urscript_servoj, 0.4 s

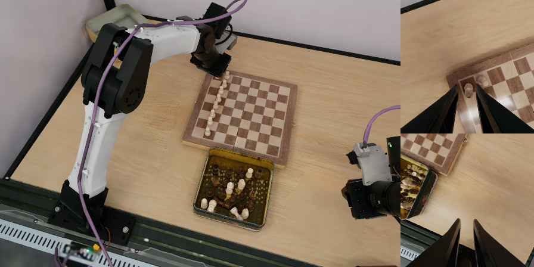R joints 17 47 44 -63 -4 -7, 176 -241 134, 37 17 -91, 42 -91 0, 20. L joints -19 129 102 -35 1 0, 513 126 57, 45 -16 -88, -33 -94 0, 27. Camera -119 6 725, 51 14 -85, 27 -96 0
servoj([0.2963, 0.8241, 0.7614, -1.0932, -0.0617, -0.1222]) # right
rq_move(196) # right
servoj([-0.3289, 2.2532, 1.7763, -0.6153, 0.0179, 0.0010]) # left
rq_move(175) # left

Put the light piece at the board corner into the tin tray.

rq_move(197) # right
servoj([-0.3304, 2.2512, 1.7600, -0.6128, 0.0109, 0.0027]) # left
rq_move(176) # left
